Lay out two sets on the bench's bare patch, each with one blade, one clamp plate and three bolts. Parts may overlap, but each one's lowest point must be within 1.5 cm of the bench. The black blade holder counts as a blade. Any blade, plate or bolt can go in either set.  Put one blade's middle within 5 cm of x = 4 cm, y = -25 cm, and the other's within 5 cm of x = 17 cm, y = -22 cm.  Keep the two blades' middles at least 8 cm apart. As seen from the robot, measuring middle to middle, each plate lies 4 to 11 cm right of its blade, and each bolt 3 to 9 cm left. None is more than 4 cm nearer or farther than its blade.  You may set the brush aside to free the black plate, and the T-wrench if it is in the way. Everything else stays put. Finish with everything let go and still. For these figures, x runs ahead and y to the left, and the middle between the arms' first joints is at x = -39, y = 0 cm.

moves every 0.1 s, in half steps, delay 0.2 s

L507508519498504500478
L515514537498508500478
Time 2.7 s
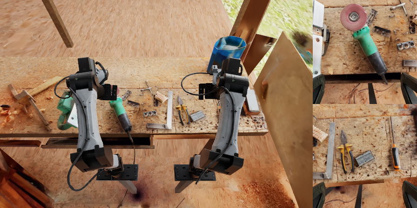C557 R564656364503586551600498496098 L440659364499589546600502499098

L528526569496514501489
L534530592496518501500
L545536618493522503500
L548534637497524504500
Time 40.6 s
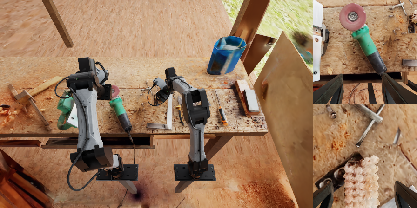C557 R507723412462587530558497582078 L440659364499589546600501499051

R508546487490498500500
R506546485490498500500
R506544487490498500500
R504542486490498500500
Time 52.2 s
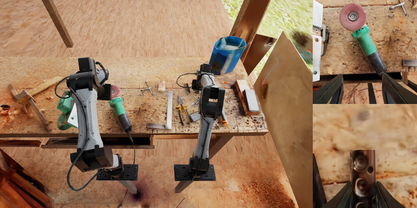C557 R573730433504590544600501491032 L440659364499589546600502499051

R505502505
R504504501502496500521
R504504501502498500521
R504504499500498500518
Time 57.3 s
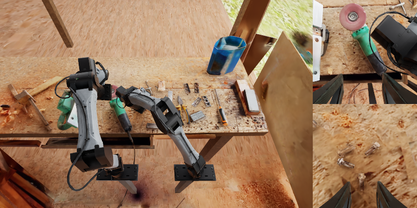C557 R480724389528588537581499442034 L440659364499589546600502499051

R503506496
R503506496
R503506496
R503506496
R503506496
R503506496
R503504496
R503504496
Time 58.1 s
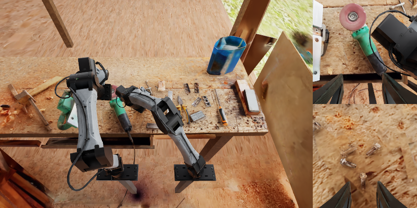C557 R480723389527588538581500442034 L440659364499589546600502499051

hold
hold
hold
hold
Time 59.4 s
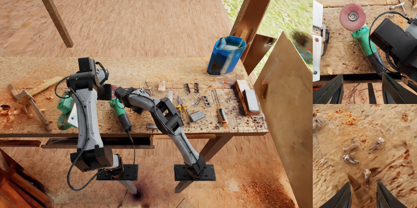C557 R478724389525588540579505439034 L440659364499589546600502499051

R511556492491500491500
R509548491491500491500
R509544493491500491500
R509544493493500491500
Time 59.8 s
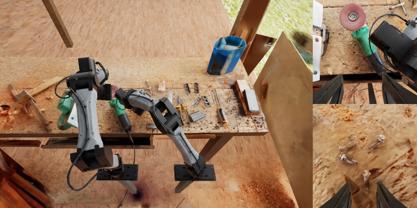C557 R478727389526588539579504438034 L440659364499589546600502499051

R509544495493500491500
R507536495493500493500
R505520497
R504518499
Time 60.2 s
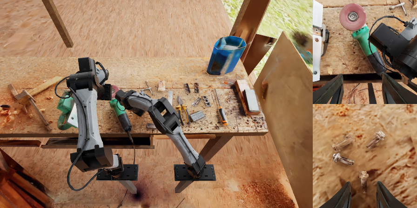C557 R479731388528588538579501438034 L440659364499589546600502499051

R502516498
R502516498496500497467
R502516498496500497467
R500516498496500499489
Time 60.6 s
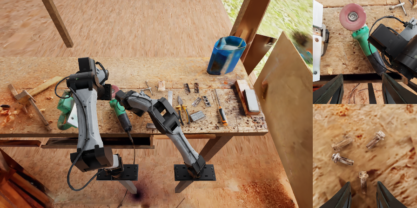C557 R479731388529588538579501439023 L440659364499589546600502499051

R500516498496500499492
R503516496494500499492
R503516496494500499492
R503468505503500507492
R506420513512500512492
R535410497511500510492
R563398485511500510492
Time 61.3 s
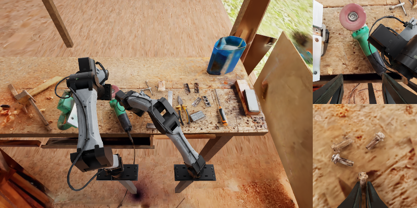C557 R479731388529588538579500439010 L440659364499589546600502499051

R599384477511498510492
R624380471509494507492
R618396512507466505492
R598414560508438503492
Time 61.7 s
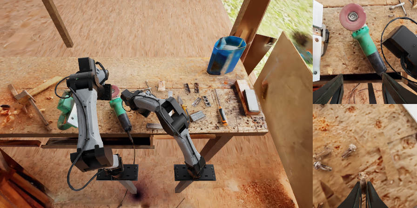C557 R491723383529588538579501438010 L440659364499589546600502499051

R590444597503424496492
R589466607496418489492
R586474610495422491492
R584476614497428493492
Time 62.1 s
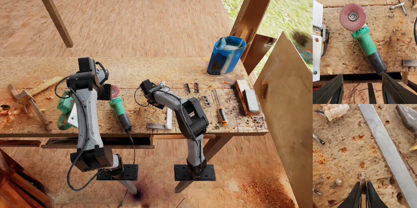C557 R509715395517587546589506455010 L440659364499589546600502499051

R580478622501434496492
R579474628504438499492
R571480618506444501492
R562490607508448501492
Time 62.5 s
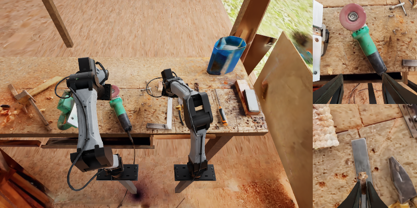C557 R526717413508590544598501481010 L440659364499589546600502499051

R534512570508460503492
R511528544508470503492
R496522526508480503492
R494516513508486503492
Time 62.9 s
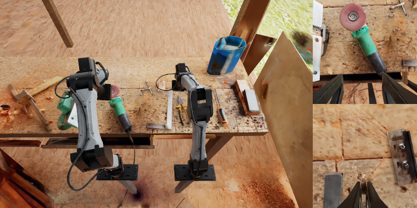C557 R538724427500590543600500499010 L440659364499589546600502499051

R495510505506490503492
R496510501504492503492
R496508501504494503492
R498504502
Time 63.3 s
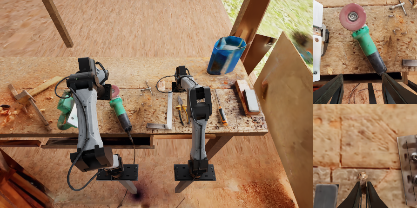C557 R538730429497589545600501505010 L440659364499589546600502499051

R498504498502496502517
R499506494500496502517
R499504494498496502513
R499504492
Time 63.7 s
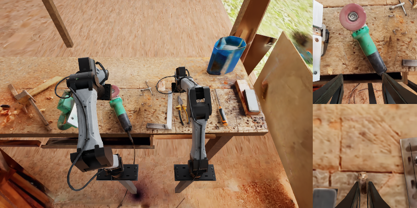C557 R537731430496588547600501506019 L440659364499589546600502499051

R501504492
R501504492
R501504492
R501504492
R501504492
R501504494
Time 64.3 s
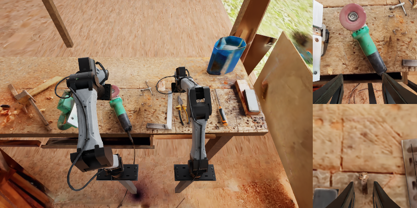C557 R537731430496588547600501507025 L440659364499589546600502499051

R500452510506500503500
R498398526514500504500
R497366530516500504507
R498340540522502503507
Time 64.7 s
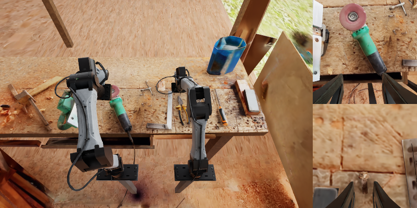C557 R537731429496589545600501508025 L440659364499589546600502499051

R472322526526500504500
R446318506526500502500
R408342480528500502500
R370368466530498503500
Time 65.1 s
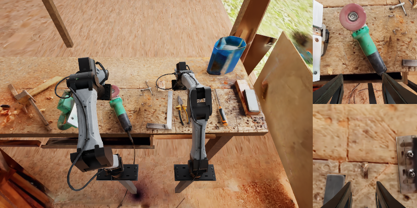C557 R536722427495592539600502508032 L440659364499589546600502499051

R357406446524498504500
R364440435518502503500
R376460436516506502500
R378462439518508503500
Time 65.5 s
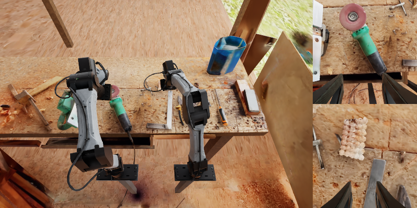C557 R515712418492590543599502515032 L440659364499589546600502499051

R383460444520510503500
R388460450521510505500
R407470461521510505500
R424484470519510507500
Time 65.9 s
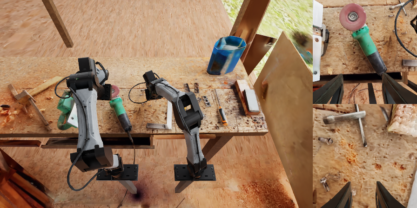C557 R493718404493591541598499519032 L440659364499589546600502499051

R450498482516510504500
R465510491514510504500
R482510501512510502500
R491510503508508501500
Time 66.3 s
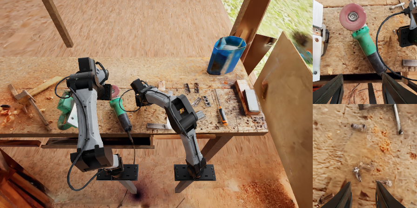C557 R481721397492589545598500519032 L440659364499589546600502499051

R495494507508508501500
R492480511510506504500
R490474513512506504500
R490474513512504504500
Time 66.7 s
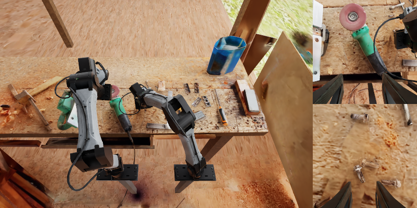C557 R481726396493590544599499517032 L440659364499589546600502499051

R492474513512504504500
R492474511510504504500
R493476507508504501500
R493478507508502503500
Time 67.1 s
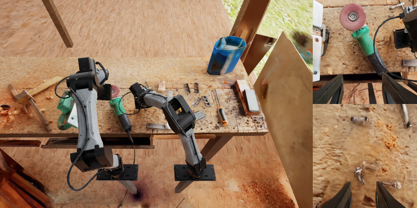C557 R480726396493589545599499516032 L440659364499589546600502499051

R493478507506500503500
R497480508
R497482506
R497482506
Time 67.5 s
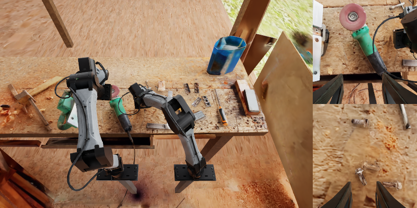C557 R480726397494588547599499515032 L440659364499589546600502499051

R497482506
R497482506
R497482506
R497484506
R497490504
R497494504
hold
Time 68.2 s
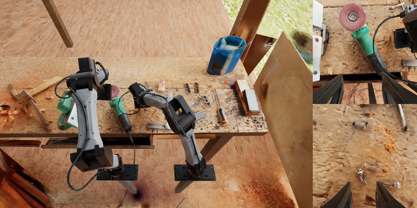C557 R480724397493588548599500515032 L440659364499589546600502499051

hold
hold
hold
hold
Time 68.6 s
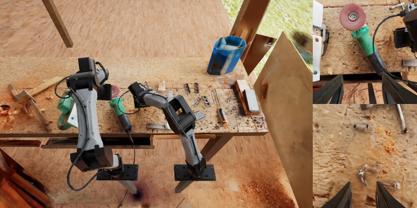C557 R479723397493587548599500515032 L440659364499589546600502499051

R501514496500486500500
R502526490500472500500
R504538484498474498500
R516554478493482495500
R515558482491492495500
R515560484491496495500
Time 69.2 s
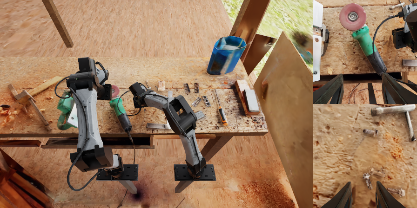C557 R477723398486585551597501524032 L440659364499589546600502499051

R517564484491498495500
R519572481489498494500
R519572479487498492500
R519568479487498492500
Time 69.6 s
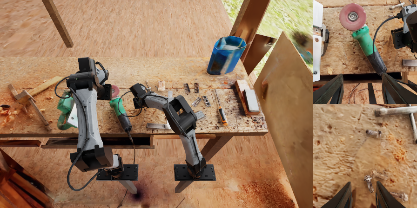C557 R477724398484584552596502526032 L440659364499589546600502499051

R519566481487500492500
R521566479487500492500
R521566479487500492500
R521566479485500492500
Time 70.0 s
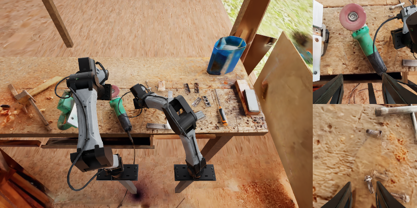C557 R476725398484584552596502527032 L440659364499589546600502499051

R517556482487500492500
R512536490493500495500
R505516493
R505516493
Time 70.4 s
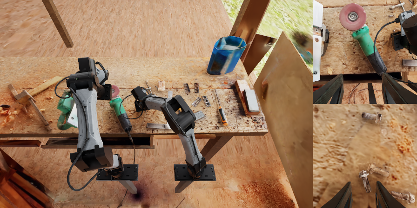C557 R478731397486586549596500527032 L440659364499589546600502499051

R505516493
R505514493
R505516493496500497469
R505516493496500497469
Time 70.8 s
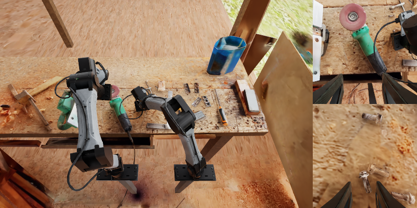C557 R478731397486586549596500527032 L440659364499589546600502499051

R507516493494500497489
R507514493496500497493
R507514493496500497493
R507514493496500497493
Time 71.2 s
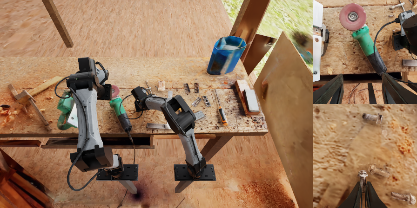C557 R478731397486586549596501527009 L440659364499589546600502499051

R495458509504500503493
R484402526511500508493
R481368529513500510493
R477340533518500513493
R505320547522502516493
R536310558524504516493
R583346576526506514493
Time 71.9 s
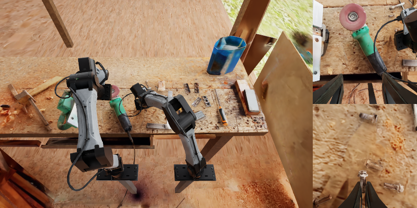C557 R480725396489589544596498527009 L440659364499589546600502499051

R612384586526504512493
R629426583523502508493
R635458569517500505493
R630474565518498503493
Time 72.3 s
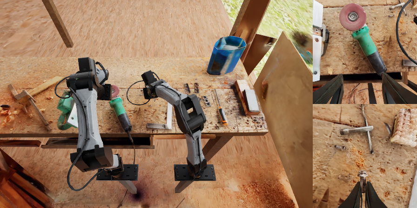C557 R496711408489585551598501520009 L440659364499589546600502499051

R625474566517496505493
R623478566518494503493
R623490568516494502493
R608516559512494502493
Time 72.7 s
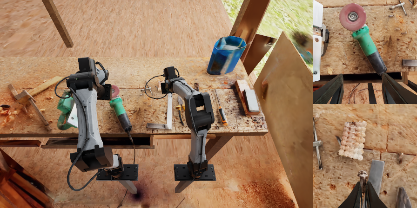C557 R522712419491582556599500515009 L440659364499589546600502499051

R593534555508494501493
R552538542510492502493
R523538534510492502493
R499530520508492501493
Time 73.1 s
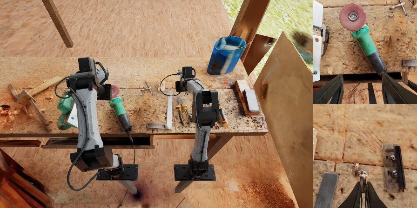C557 R543720427492581558599501512009 L440659364499589546600502499051

R491532507504494501493
R491522505504496501493
R493512509506496501493
R492504511506498501493
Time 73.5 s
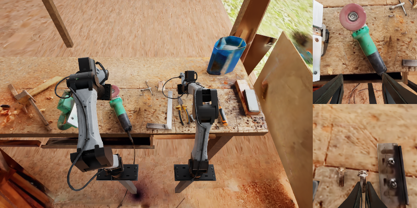C557 R545729429491580559599501514009 L440659364499589546600502499051

R492502511
R493502507504498501518
R493504503502498500518
R494504501500498502513
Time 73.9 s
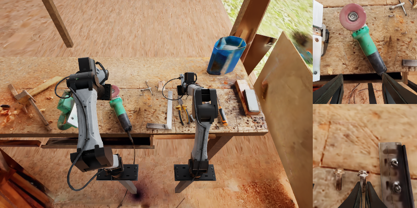C557 R545731430491579561599500515010 L440659364499589546600502499051

R494504501
R494504501
R494504501
R494504501
R494504501
R494504501
R494504501
R493448517508498501500
R493394533514498500500
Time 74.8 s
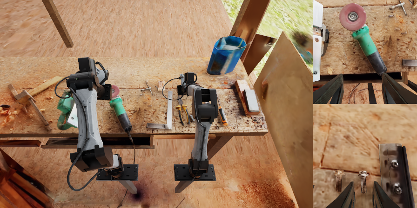C557 R545731430490578562599501515025 L440659364499589546600502499051

R489360533516496500509
R488328537522494499509
R438330509518464499500
R387338483515436496500
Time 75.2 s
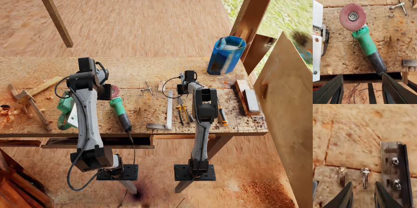C557 R545728429489582556599502516032 L440659364499589546600502499051

R342366463513412496500
R319392456511398496500
R319412452511394494500
R325422455515392494500
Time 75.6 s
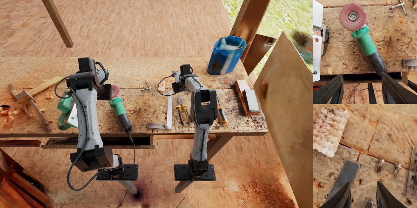C557 R529719421475587542590505544034 L440659364499589546600502499051

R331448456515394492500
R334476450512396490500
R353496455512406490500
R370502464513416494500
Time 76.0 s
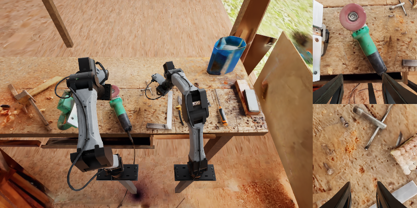C557 R502715409461590519554506584034 L440659364499589546600502499051

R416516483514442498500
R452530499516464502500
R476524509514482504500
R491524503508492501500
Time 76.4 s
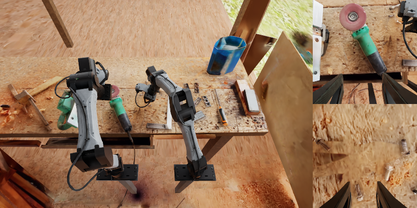C557 R483722401461592501517506598034 L440659364499589546600502499051

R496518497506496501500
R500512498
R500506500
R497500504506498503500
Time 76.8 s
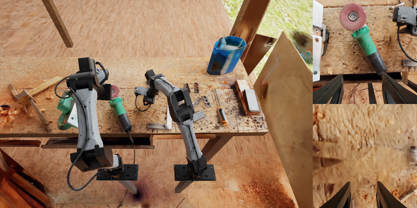C557 R482729401461592502512503599034 L440659364499589546600502499051

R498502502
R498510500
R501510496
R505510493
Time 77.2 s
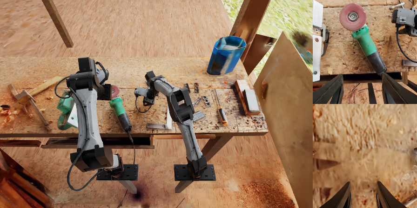C557 R482731401459591503511502599034 L440659364499589546600502499051

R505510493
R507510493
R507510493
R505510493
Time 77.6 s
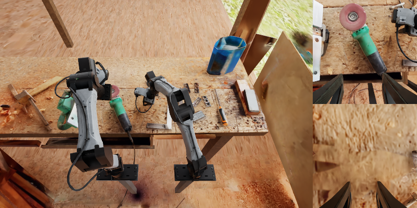C557 R481731402458591503510501599034 L440659364499589546600502499051

R507510493
R507510493
R497456506506500499500
R489402519512500504500
R489368529516508504500
R485340544523516508500
R500362553521554509500
R513382561519588509500
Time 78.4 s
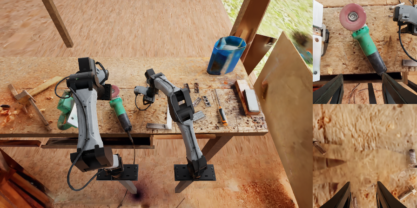C557 R481725401459591501511504599034 L440659364499589546600502499051

R523408560517612509500
R532432554511624508500
R537464546507620505500
R533482537508612503500
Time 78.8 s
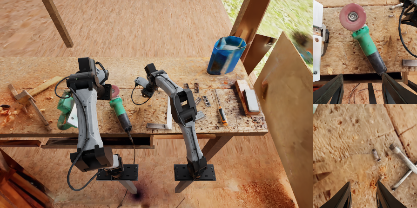C557 R483717410461590522547499588034 L440659364499589546600502499051

R525502524508582501500
R518518517510556502500
R513522508508534501500
R510520504506520499500
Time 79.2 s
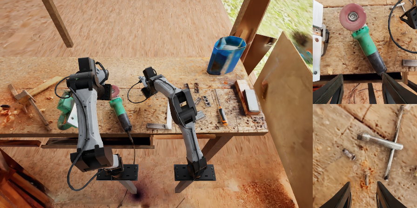C557 R487723414476590536582499557034 L440659364499589546600502499051

R504510503506512499500
R502506498506508499500
R500502500508506499500
R497500504508504499500
